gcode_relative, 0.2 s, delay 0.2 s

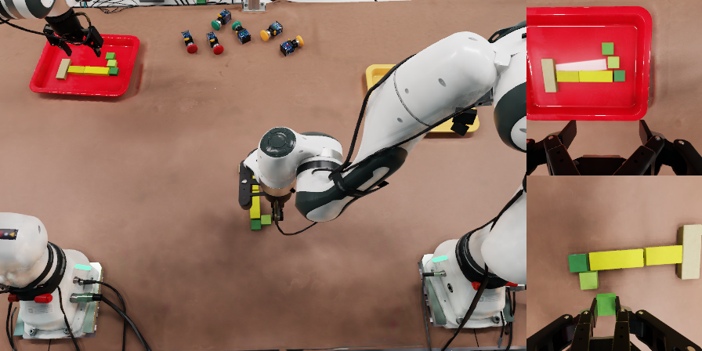R 164 -49 40, -2 0 -100, 100 -2 -2, 27. L 624 517 154, -1 0 -100, -9 -100 0, 88. Camera -179 -14 1016, 41 0 -91, -2 -100 -1

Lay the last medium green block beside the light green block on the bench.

T1 G91 G1 X-3.5 Y-0.8 Z-4.2 A-0.1 B0.3 C0.0 S0.4
